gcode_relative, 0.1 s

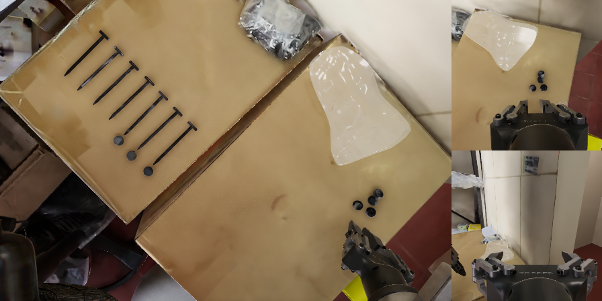R 420 -334 205, 93 27 -25, 27 -96 0, 102. L 449 -130 92, 30 -16 -94, -47 -88 0, 22. Camera 596 150 729, -5 -12 -99, 1 -99 12

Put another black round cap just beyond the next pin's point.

T2 G91 G1 X6.6 Y-3.9 Z-5.6 A0.0 B0.0 C0.0 S22.5
